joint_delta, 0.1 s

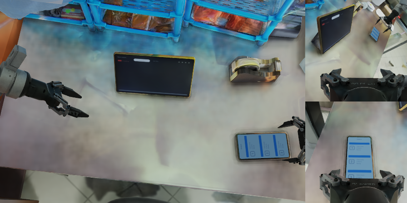R joints 32 16 -98 79 32 20 -68, 378 -412 44, -7 50 -86, 99 13 0, 102. L joints -62 -24 126 -96 -92 30 56, 397 191 189, -6 -79 -61, -67 -43 61, 101. Camera 153 -28 1119, 29 3 -96, 11 -99 0

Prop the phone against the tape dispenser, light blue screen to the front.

R480513494504494505528499 L500500500500500500500501
